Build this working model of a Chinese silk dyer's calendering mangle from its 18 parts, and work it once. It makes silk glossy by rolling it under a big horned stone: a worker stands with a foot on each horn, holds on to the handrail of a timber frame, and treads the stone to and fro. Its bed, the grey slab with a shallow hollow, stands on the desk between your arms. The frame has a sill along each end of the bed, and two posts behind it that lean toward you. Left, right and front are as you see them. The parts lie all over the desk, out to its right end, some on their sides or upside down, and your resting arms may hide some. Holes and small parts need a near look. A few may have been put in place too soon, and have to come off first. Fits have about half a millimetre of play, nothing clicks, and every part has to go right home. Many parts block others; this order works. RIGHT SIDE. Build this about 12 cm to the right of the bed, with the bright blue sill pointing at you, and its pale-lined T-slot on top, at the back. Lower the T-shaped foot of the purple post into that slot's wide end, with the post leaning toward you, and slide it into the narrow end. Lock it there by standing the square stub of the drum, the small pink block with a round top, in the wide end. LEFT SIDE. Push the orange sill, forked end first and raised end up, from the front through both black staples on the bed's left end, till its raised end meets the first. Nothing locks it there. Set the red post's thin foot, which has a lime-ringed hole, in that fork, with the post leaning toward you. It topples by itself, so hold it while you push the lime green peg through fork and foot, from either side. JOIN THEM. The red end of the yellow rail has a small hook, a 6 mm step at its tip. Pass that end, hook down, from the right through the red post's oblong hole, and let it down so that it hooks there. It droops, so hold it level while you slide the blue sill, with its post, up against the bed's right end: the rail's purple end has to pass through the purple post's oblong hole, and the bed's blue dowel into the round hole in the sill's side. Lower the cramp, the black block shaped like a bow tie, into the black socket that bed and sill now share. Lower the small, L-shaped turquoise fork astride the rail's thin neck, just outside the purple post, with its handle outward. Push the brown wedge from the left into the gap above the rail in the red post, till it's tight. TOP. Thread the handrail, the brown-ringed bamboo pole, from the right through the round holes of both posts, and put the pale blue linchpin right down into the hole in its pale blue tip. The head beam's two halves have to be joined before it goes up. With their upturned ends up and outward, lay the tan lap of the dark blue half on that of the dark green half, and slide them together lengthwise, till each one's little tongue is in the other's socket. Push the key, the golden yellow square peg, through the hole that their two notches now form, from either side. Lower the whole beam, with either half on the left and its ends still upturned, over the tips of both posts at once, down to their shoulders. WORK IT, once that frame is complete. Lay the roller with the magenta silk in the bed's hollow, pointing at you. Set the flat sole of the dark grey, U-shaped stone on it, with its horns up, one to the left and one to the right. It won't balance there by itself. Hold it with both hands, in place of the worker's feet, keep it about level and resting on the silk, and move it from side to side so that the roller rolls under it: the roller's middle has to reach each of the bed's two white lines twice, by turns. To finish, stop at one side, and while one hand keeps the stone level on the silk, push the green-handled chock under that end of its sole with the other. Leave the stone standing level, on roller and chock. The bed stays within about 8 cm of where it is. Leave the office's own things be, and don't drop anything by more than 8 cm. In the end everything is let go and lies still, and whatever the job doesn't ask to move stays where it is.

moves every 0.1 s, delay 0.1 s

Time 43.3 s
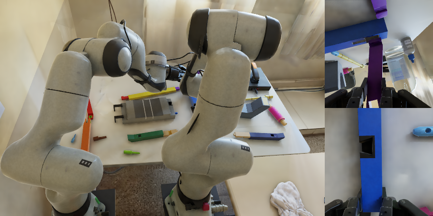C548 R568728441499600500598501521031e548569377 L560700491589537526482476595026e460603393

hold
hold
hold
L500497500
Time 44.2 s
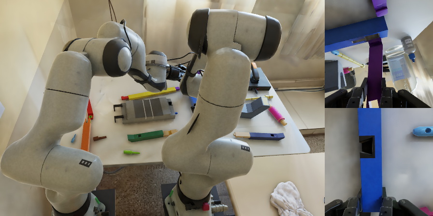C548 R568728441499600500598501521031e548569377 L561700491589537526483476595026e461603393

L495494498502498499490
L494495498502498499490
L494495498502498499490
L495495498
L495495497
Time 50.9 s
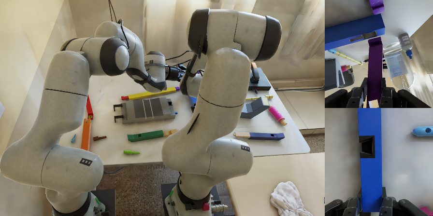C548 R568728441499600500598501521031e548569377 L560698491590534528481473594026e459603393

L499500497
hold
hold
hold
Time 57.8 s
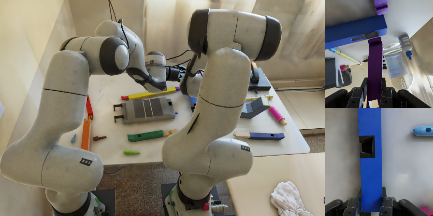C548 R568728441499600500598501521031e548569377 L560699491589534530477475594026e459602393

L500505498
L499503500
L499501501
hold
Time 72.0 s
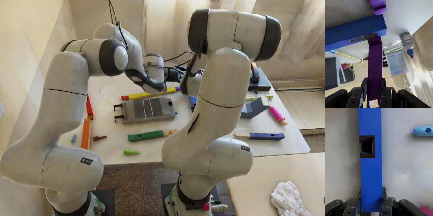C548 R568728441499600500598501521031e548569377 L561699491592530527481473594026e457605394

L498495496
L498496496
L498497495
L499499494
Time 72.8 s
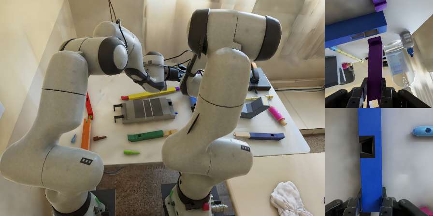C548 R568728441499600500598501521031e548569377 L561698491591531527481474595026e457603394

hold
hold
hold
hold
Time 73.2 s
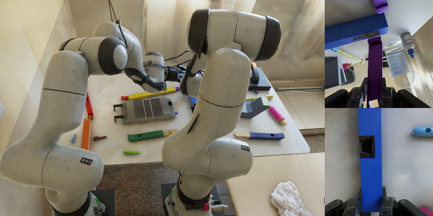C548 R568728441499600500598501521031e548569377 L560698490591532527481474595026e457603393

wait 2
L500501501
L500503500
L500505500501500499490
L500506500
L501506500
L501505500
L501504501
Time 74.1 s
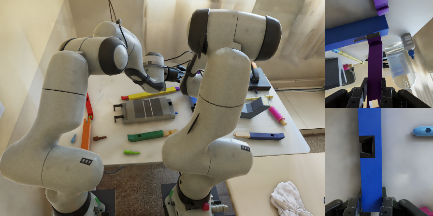C548 R568728441499600500598501521031e548569377 L560699490591532527482474595026e458603393

L501504501
L501504501
L502503501
L502503502
L501503503
L501501503
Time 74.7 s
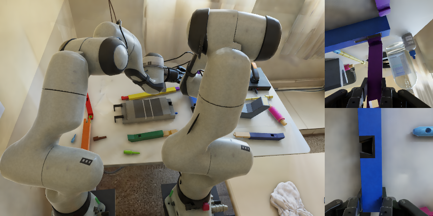C548 R568728441499600500598501521031e548569377 L560700489591532526482474595026e458604394

L500500504
L500500504
L500500504
L500500504
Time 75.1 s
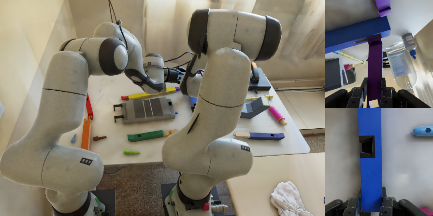C548 R568728441499600500598501521031e548569377 L560700489591532526482473595026e458604394

L500500503
L500500503
hold
hold
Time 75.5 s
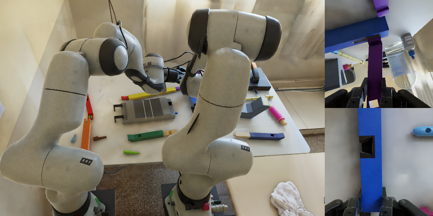C548 R568728441499600500598501521031e548569377 L560700490591531527481473595026e458604394

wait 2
L500501499
L500502499
L500504499
L500506499
L500509499
L500511499
L500514500
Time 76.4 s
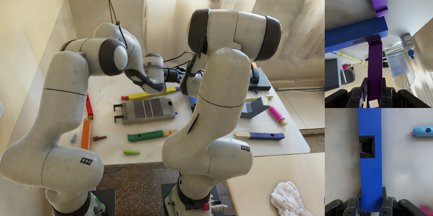C548 R568728441499600500598501521031e548569377 L560700491591531527481473594026e457605394

L500517500
L500517499
L500500500500500500490
hold
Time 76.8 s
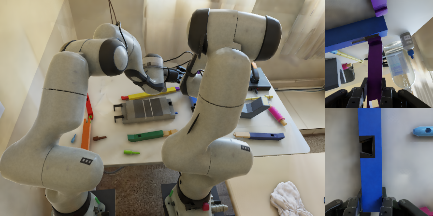C548 R568728441499600500598501521031e548569377 L560700491592530527481473594026e457605394

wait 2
L499496499
L499492498499500502490
L499492498
L499493498
L499493497
L499493497
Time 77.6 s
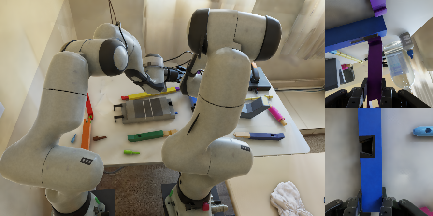C548 R568728441499600500598501521031e548569377 L560700491591530527481473594026e457605394

L499493497
L499493497
L499493497
L499494496
L499496495
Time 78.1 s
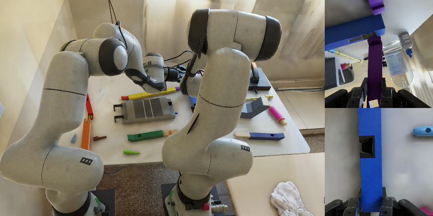C548 R568728441499600500598501521031e548569377 L560699492591530528480473594026e457605394

L499500494
L499503494
L499503495
L499503497
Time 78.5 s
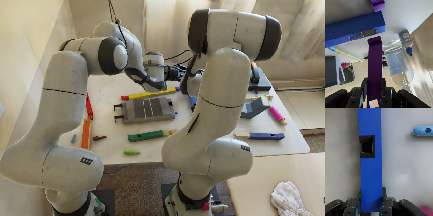C548 R568728441499600500598501521031e548569377 L560698491591531527481474595026e457604394

hold
hold
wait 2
L499502501500502500490
L500504501500504499490
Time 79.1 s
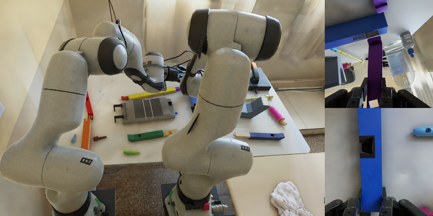C548 R568728441499600500598501521031e548569377 L560698490591532526482474595026e457603394

L500505501500503499490
L502505502
L503504503
L505503502
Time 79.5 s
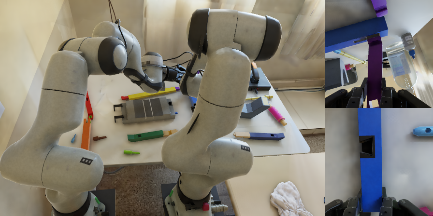C548 R568728441499600500598501521031e548569377 L559699490591533525484474595026e457604394

L505503502
L505503502
L504504502
L503504503
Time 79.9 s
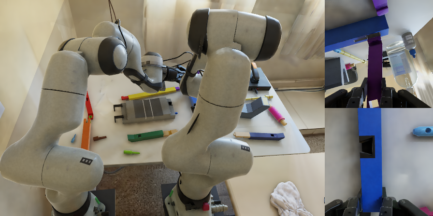C548 R568728441499600500598501521031e548569377 L559699490592532524484474595026e457604394

L503504504
L502502505
L502501505
L501500503
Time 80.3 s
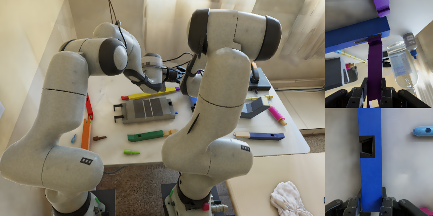C548 R568728441499600500598501521031e548569377 L560700490592531524484474595026e457605394

hold
hold
hold
L500501499
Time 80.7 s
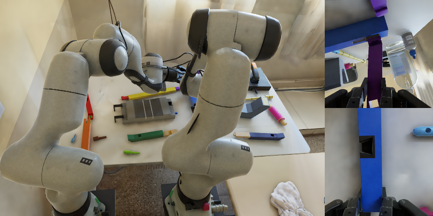C548 R568728441499600500598501521031e548569377 L560700491592531524484474595026e457606395

L500502499
L500504499
L499506499
L500509500
L500511500501498500490
L500514500
L500517500500496500490
L500517500500496500490
L500500500500500500490
hold
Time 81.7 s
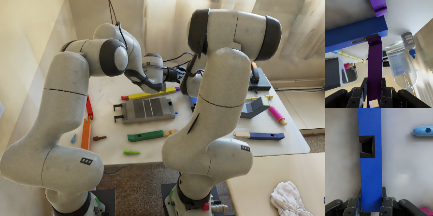C548 R568728441499600500598501521031e548569377 L560700491592530524484474595026e457606395

hold
hold
hold
L496497499498497500490
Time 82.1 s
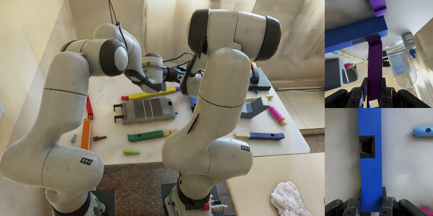C548 R568728441499600500598501521031e548569377 L560700491592530524484473595026e457606395

L492493498496494500490
L492493498496494500490
L493494498496494500490
L493494496497495500490
L493494496497496500490
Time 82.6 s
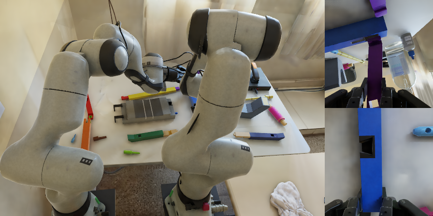C548 R568728441499600500598501521031e548569377 L560700491592531525482475595026e457606395

L493494495498496500490
L493494495498496500490
L494494494498497500490
L495494494
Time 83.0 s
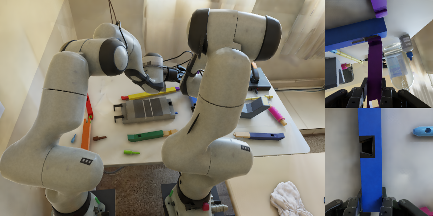C548 R568728441499600500598501521031e548569377 L559700492591531527480476595026e457605394

L497495496
L499496498
hold
L502500501
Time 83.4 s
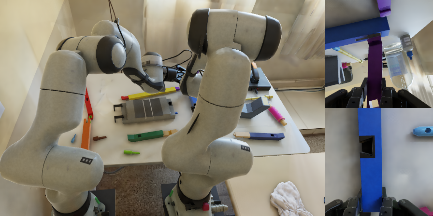C548 R568728441499600500598501521031e548569377 L558698490591532528479478595026e456602393

L502501502
L502501502
L502501502
L502501502
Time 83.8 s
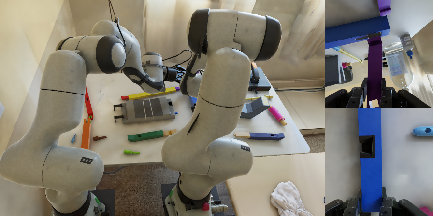C548 R568728441499600500598501521031e548569377 L558698490591532528479477595026e456602393

L502501502
L501501502
L501501502
L501501502
L501501502
L501501502
L501501502
L501501502
L501501502
L501503502
L501505502
L501506502
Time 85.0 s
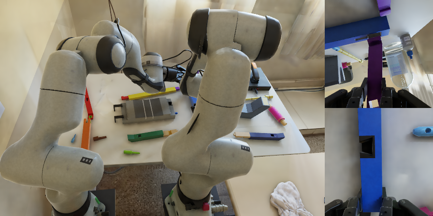C548 R568728441499600500598501521031e548569377 L558698490591531528479477595026e456602393

L501507501
L501505501
L501502501
hold
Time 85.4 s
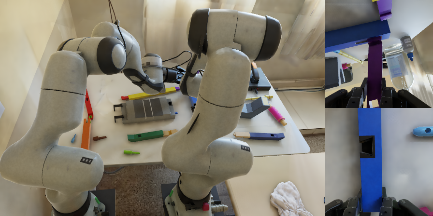C548 R568728441499600500598501521031e548569377 L558700490591531528479477595026e456604394

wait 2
L500501500
L500502499
L500504499
L500506500
L500509500
L500512500
L500514500
L500517499
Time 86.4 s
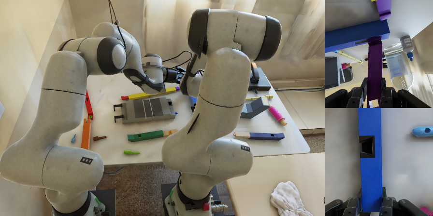C548 R568728441500600500598500521031e549569377 L559700490591531528479477595026e456604394

L500500500500500500490
hold
hold
hold
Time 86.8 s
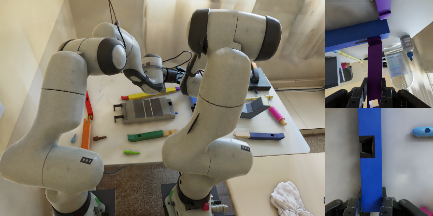C548 R568728441500600500598500521031e549569377 L559700491591530528478477595026e456605394

L499497499500501501490
L499493499501501501490
L499493499
L499494498
L499495497
L499496496
L499496496
L499496496
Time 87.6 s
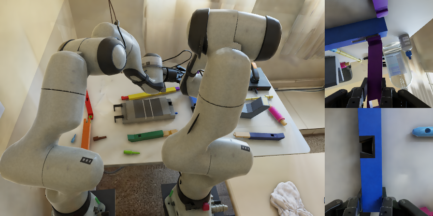C548 R568728441499600500598500521031e549569377 L559699491591529528478476595026e456604394

L499498496
L499500495
L499502494
L499502495
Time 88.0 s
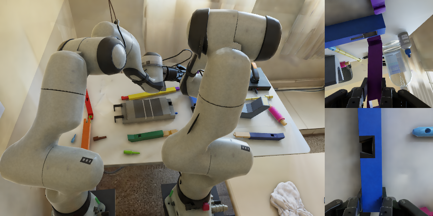C548 R568728441499600500598500521031e548569377 L559698491591529528479475595026e456604394

L499502496
hold
hold
hold
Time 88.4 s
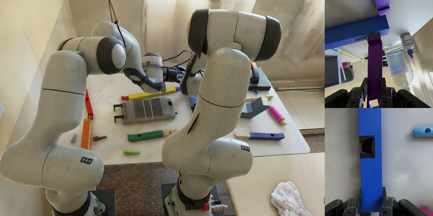C548 R568728441499600500598500521031e548569377 L559699490591530527480476595026e456603394

L499500502
L499500502
L499500502
L499500502
L499500502
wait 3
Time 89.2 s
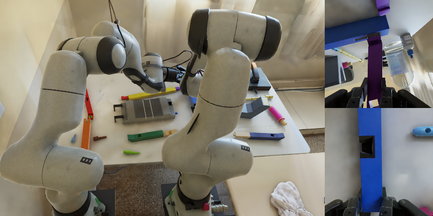C548 R568728441499600500598500521031e548569377 L559699490591531527480476595026e456603394

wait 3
L500502501
L500504501501500499490
L500505501
L501506500
L501506500
L501506500
L501506500
L502506500
L502505500
L502504500
